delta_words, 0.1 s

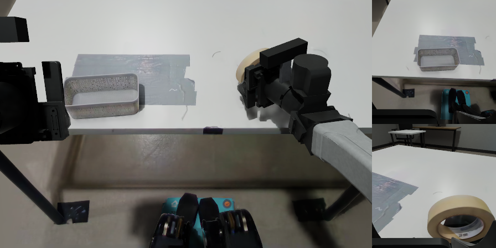R 148 556 511, -43 28 86, 90 0 44, 56. L -224 380 275, -2 65 76, 100 0 3, 73. Camera 611, -1 81 58, 100 1 0

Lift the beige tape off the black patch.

R left 5 down 4 away 13 cw 1 open 1 L right 0
